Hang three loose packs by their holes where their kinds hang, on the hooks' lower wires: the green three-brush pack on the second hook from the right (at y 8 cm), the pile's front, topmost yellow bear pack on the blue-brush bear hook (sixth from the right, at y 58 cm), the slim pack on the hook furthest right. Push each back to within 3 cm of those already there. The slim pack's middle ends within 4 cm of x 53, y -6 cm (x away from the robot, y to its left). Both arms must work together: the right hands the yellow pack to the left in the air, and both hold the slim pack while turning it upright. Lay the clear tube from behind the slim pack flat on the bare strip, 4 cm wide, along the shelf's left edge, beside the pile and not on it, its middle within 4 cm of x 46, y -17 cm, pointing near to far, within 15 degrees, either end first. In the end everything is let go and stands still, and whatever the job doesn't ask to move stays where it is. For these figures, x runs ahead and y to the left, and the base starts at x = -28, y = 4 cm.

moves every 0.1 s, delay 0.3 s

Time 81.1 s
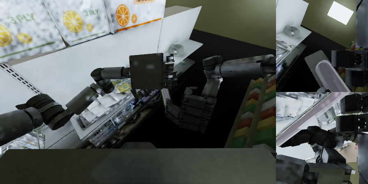C551 R533586298419538544553580528025e606536299 L528578332539560570570431519022e421589288 E500550

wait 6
R500503500503500501500 L500499499504500500500
R500506501507499501500 L500498498508500501500
R500510502512499501500 L500496497512500502500
R500513502516499502500 L501494496516499502500
R501513503517499502500 L501494494517499502500
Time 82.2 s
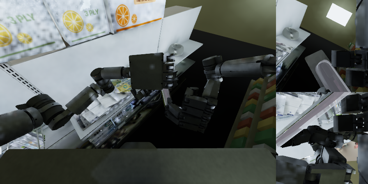C551 R533586298418536545552580530021e606536299 L528577332540558571570430518022e421589288 E500550

R500512504517499502500 L500495494517500503500
R500512504516499502500 L500495494517500503500
R500513505516499502500 L501495493517499503500
R499512506517500502500 L501496493517499503500
R499511507517499503500 L501496493517500502500
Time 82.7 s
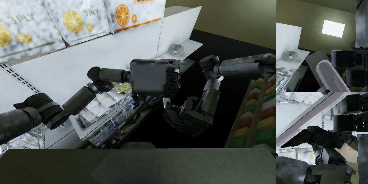C551 R533593300416517552548568555021e602534298 L529574329537533587573431496022e418589289 E500550

R500511507516499502500 L501497493516500502500
R499511508516500502500 L501498492516499503500
R500506505509500501500e489499498 L500499495509499502500
R500505505509499501500e488499497 L500500496509500501500
R499507506514498502500 L501499494513500502500
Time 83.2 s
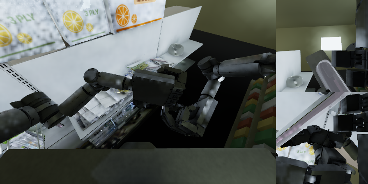C551 R532599304415494553544549575021e600533298 L530571325534506594576440476022e415589289 E500550

R500506505509500501500 L501499495510500502500
R500505505508500501500 L501499496509499501500
R499504507511499501500 L501500495511499501500
R499504507510499501500 L500500494510500502500
R500503504506500501500 L500500497506500501500
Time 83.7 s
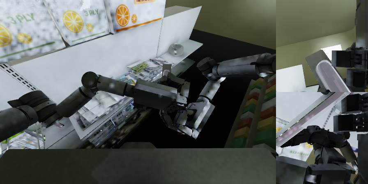C551 R532602307415482550542535584021e597532297 L530571322533488593578448465022e413589290 E500550

R500503504506500501500e493500498 L501500498506500501500
R499503505507500501500e492500498 L501501496507500501500
R499503505507500500500 L500501496507500501500
R500502505507500501500 L500501496507499501500
R500502504505500501500 L500500497506499501500e502505497
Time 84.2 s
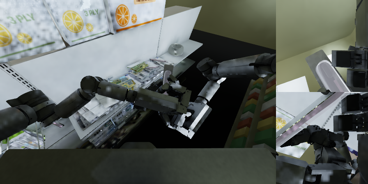C551 R532603310415472546540522589020e595531296 L530570320533474591580456458022e411589290 E500550

R500502503505500500500 L501500498505500501500e503505497
R499501503505499501500 L501500498504500500500
R499501503504499501500 L500501498504500501500
R500502503504500500500 L500501499504500501500
R500501503504500500500 L500501498503500501500
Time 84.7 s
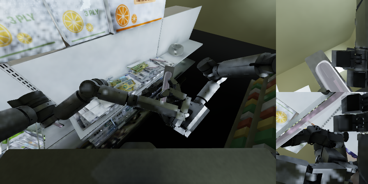C551 R531605313416466542540512591020e594531295 L530570319533464587581463454022e411590290 E500550

R500501502503500501500 L500501498503500500500
R500501502503500501500 L500500499503500500500
R500501502503500500500 L500501499503500501500
R499501502503500500500 L500501498503500501500
Le503505497
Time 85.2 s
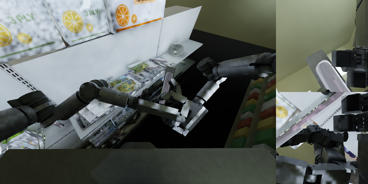C551 R531605314416462538539506592020e594530295 L531570318534458584581467451022e410591290 E500550

R500501502502500500500 L501500499502499500500e503505497
R500500502503500501500 L501499499503499500500
R500500502503500501500 L500501498503500500500
R500501502503500500500 L500501499503500500500
R500501502503500500500 L500501499503500501500
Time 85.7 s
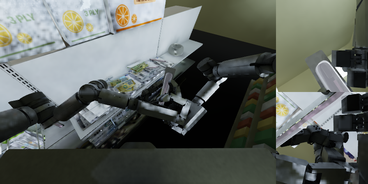C551 R531605315416460537540502592020e594530295 L530571318533454583582470451022e411591289 E500550

R500501502503499500500
hold
hold
hold
hold
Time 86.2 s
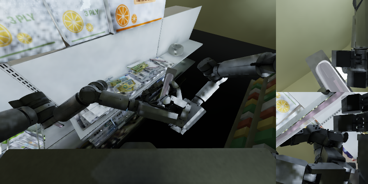C551 R531605316416457534539497592020e594530295 L531571317534451580582473449022e410591289 E500550

R500500500500500500540
R500500500500500500540
R500500500500500500519
R500500500500500500506
hold
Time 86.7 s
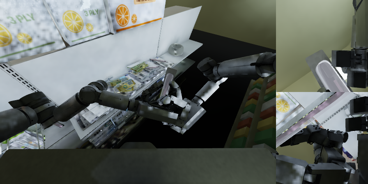C551 R531605316416457534539497592046e594530295 L531571317534451580582473449022e410591289 E500550

hold
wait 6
R509505495e503502501
R530515482e509504502
R544519474e512505503
R536514479e510505502
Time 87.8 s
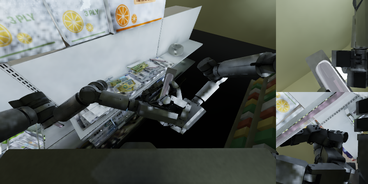C551 R531606316416457533538497592066e594530295 L531571317534451580582473449022e410591289 E500550

R515506490e505502501
R503501499
hold
hold
hold
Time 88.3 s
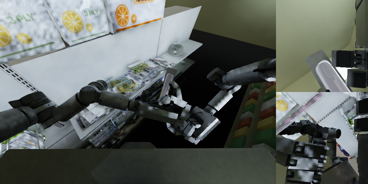C551 R546612306416457533538497592066e598531296 L531571317534451580582473449022e410591289 E500550

L501495498500501498500e501502499
L503482493498502491500e504508495
L502465490495503483500e507514489
L497449493492502476500e511519484
L486439503488500471500e514523479
L471437519486496467500e516525474
L454445538483491465500e517525469
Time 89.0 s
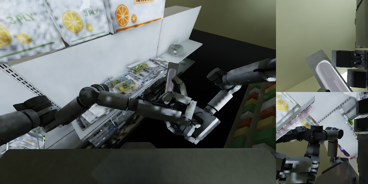C551 R546612307416457533538497592066e598531296 L531563314529449581576462448021e411595287 E500550

L439462555480486465500e517523466
L427487568478482468500e517521464
L421515572475480473500e517518463
L419537569474479478500e517513464
L425555559475479483500e515509467
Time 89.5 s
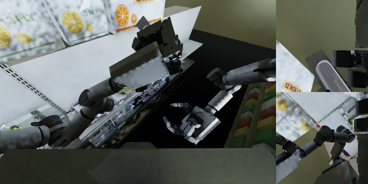C551 R546612307416457533538497592066e598531296 L507532333483470594536409477021e421608271 E500550

L435565546476481488500e512506471
L450563530479486492500e510504476
L464552519484490495500e507502482
L480532509491495497500e504501489
L493511503497498499500e502500496
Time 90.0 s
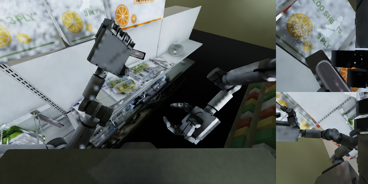C551 R546612307416457533538497592066e598531296 L470553363447519583504403525021e428614254 E500550

L499502501
hold
hold
hold
hold
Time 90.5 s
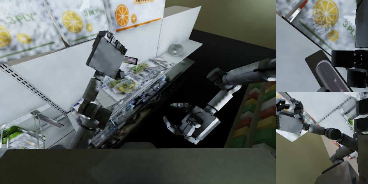C551 R546612307416457533538497592066e598531296 L459567368441534573495408539021e431614249 E500550

L499503499e499501498
L496509497500499501500e499503492
L492518494500497502500e500504485
L489526490500496504500e500505478
L487532485500496505500e499505471
L483537480501494506500e499504465
L481542474500493507500e499502460
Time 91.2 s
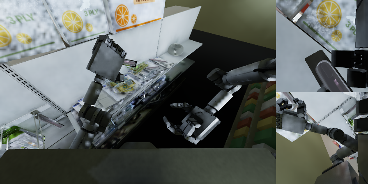C551 R546612307416457533538497592066e598531296 L458572365438532572497408538021e431615244 E500550

L480542469500493508500e499499457
L480542463500493509500e499495454
L480540457500493510500e499490452
L480537452500493511500e498486451
L481532450499493511500e498482454
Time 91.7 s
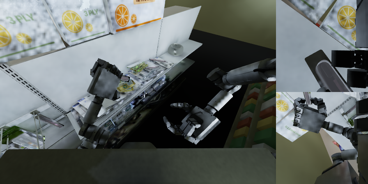C551 R546612307416457533538497592066e598531296 L449589354428523565503407536021e431616227 E500550

L483527447499494511500e499477455
L485521447500494511500e499474459
L487515448500495511500e499472463
L489510451499496510500e499471467
L491506456499496509500e499472473
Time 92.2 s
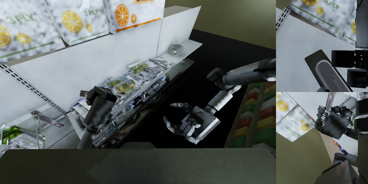C551 R546612307416457533538497592066e598531296 L438606325416503554520409536021e430607200 E500550

L493502463500498507500e499476479
L495501469499498506500e499479484
L497499478500498505500e499484488
L498500488e500492494
L499501495e500496498
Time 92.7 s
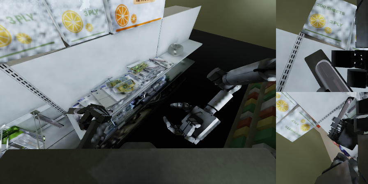C551 R546612307416457533538497592066e598531296 L433609302413487548533413537021e429593186 E500550

hold
hold
hold
hold
L499509497498500503500e498500499
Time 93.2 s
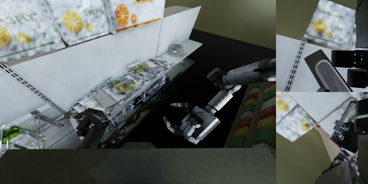C551 R546612307416457533538497592066e598531296 L432608297413485547535414537021e429590183 E500550

L496532487494500510500e495503498
L489559473490500518500e490506496
L478576459487500524500e486509496
L463580449486499528500e484510495
L452572445486498529500e483510496
L447558447488498528500e483509496
L453539456491498523500e485508497
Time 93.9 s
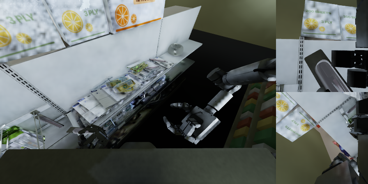C551 R546612307416457533538497592066e598531296 L425634283421466551559436549021e425592181 E500550

L469522473494499513500e491504498
L488507490498500504500e497502499
L497501499
hold
hold
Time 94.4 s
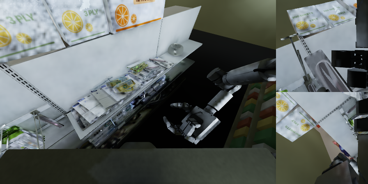C551 R546612307416457533538497592066e598531296 L403657261436447555575471559021e418596179 E500550

hold
L497496501e502497499
L488486502499499500500e506492496
L481476503e509486494
L481473502498501501500e510484493
L486476501497502502500e509485494
L492483501497502502500e506489496
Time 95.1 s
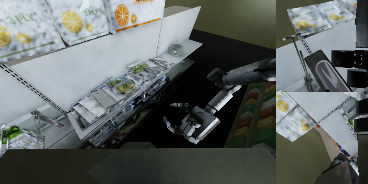C551 R546612307416457533538497592066e598531296 L401654262436447556576471559021e418594178 E500550

L497494500e503495498
hold
hold
hold
hold
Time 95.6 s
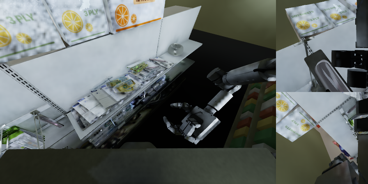C551 R546612307416457533538497592066e598531296 L395644263438448559577475558021e422588176 E500550

L497497505e498500499
L491492513499501499500e495499497
L491491514e495499497
L496495507e498499498
hold
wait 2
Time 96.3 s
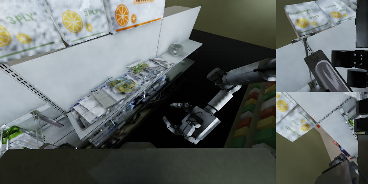C551 R546612307416457533538497592066e598531296 L392642267438450560577475558021e421588175 E500550

hold
L498501502e496500498
L493503507e487503496
L492504509e486504497
L497502505e493502499
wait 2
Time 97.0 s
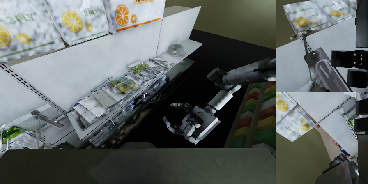C551 R546612307416457533538497592066e598531296 L390642268439449561578476558021e418589174 E500550

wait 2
L497501504499500499500e499503501
L489503515499501498500e496514506
L480503527499502499500e493527513
L472503534498501499500e492534519
L468501534498499499500e491534522
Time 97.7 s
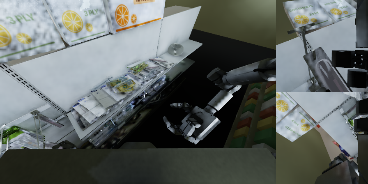C551 R546612307416457533538497592066e598531296 L388643271437451561577474558021e415591175 E500550

L470499529498498499500e491528520
L481499519e494518514
L493499507e498507506
L498499501
hold
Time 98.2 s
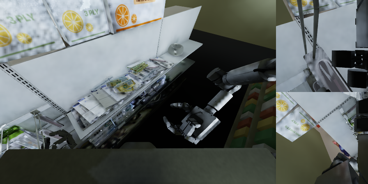C551 R546612307416457533538497592066e598531296 L374644287436456563576474560021e411606184 E500550

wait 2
L497501504e494501500
L487502514e477505500
L476502525e458509503
L471502534501501500500e446510508
L470503537e443508513
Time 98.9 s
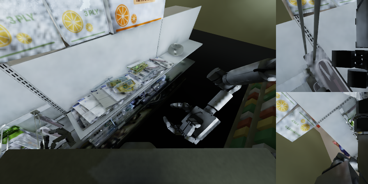C551 R546612307416457533538497592066e598531296 L371644290436455563576475560021e407608185 E500550

L475502533499501500500e452505514
L485500522e469502510
L495500508e488500504
hold
hold
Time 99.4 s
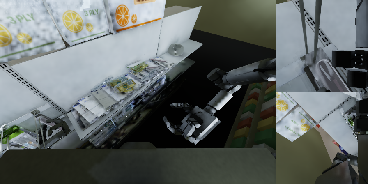C551 R546612307416457533538497592066e598531296 L357646306436456563576475560021e384612189 E500550

hold
hold
L500500499500500500536
L501500498500500500536
L501500498500500500511
L500500498
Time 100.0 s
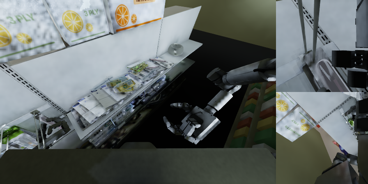C551 R546612307416457533538497592066e598531296 L356646307436456563576475559033e381612190 E500550

L500500498
L500500497
L500500497
L501501498
hold
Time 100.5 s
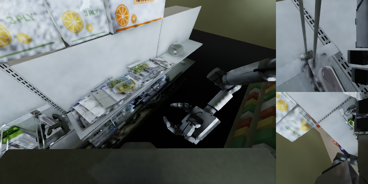C551 R546612307416457533538497592066e598531296 L356646306436456563577475559057e381611190 E500550

hold
hold
hold
hold
L504500495e508500497
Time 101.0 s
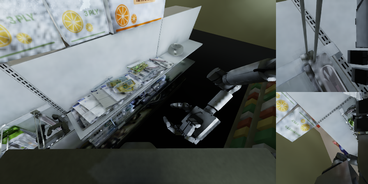C551 R546612307416457533538497592066e598531296 L356646306436456563577475559057e382611189 E500550

L514502481e525499492
L524503467e544496488
L531503460e556493489
L533503460e559490493
L529502467e549490498
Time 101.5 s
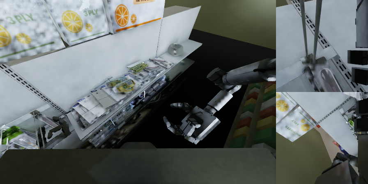C551 R546612307416457533538497592066e598531296 L359646302436456563577474559057e387611188 E500550

L518501479e533492501
L506500492e513497501
hold
hold
hold
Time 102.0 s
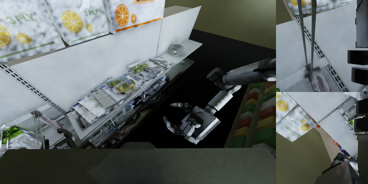C551 R546612307416457533538497592066e598531296 L375647284436456563576474559057e413607185 E500550

hold
L503501497e502498498
L512503488500501500500e504491493
L522505476501502500500e505482486
L530506465e506474482
L534505458500501498500e507468480
L534502454e507466482
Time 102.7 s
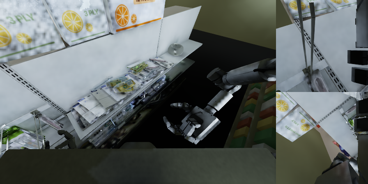C551 R546612307416457533538497592066e598531296 L379647280438455564578475558057e414603183 E500550

L531499455499499499500e507465484
L528498459498498500500e506467487
L521497467498498500500e505473491
L512498480e503484495
L504499493e501493498
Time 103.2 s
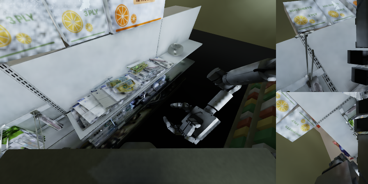C551 R546612307416457533538497592066e598531296 L395648260438454564578473556057e417588174 E500550

hold
hold
hold
hold
B499502506
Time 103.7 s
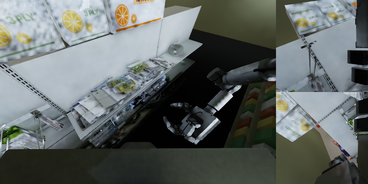C551 R546612307416457533538497592066e598531296 L400647251437456563577474559057e418581172 E500550

B498503512
B498504517
B497505519
B497506521
B497506521
B498507522
B498506522
B498507522
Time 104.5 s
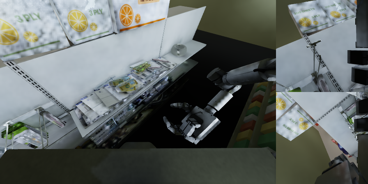C550 R546609310415457532537497593066e598529300 L401645252436456562576474560057e421579173 E500550

B498506522
B497507522
B497507522
B497507523
B498506522
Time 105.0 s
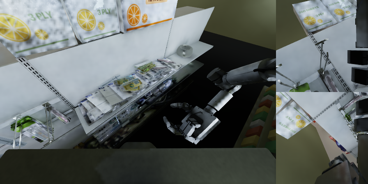C550 R545609310415457532537497593066e598529300 L401645251435456562576474560057e421579173 E500550

B498506522
B498506522
B497506522
B497507522
B497507523
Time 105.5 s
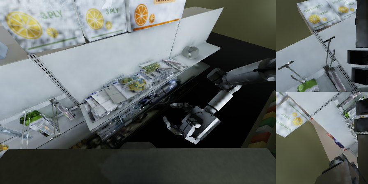C551 R546611307416457533538497592066e598531296 L401646251437456563577474559057e419581172 E500550

B498507523
B498506523
B498506522
B498506522
B498506522
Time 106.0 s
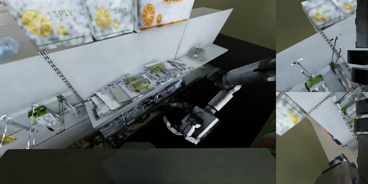C551 R546614309415457532537497593066e598534299 L401649250436456562576474560057e421584172 E500550

B498507522
B498507522
B497507522
B497506522
B497506522
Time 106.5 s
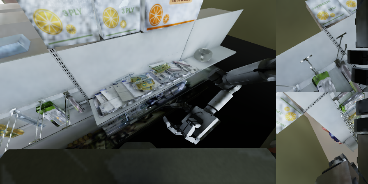C550 R546611310416457533538497593066e598531299 L401646253436456563576474559057e420581174 E500550

B498506522
B498506523
B498506523
B498506523
B498506522
